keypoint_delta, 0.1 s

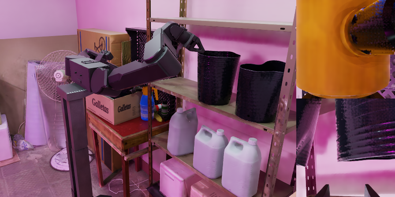R 241 184 1161, 81 56 20, -19 -7 98, 32. L -3 556 1853, 87 42 28, -30 0 95, 43. Camera 848, 0 34 94, 100 0 0

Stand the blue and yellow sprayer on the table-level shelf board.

R498498500503499495501498504 L497487496513499458487499539
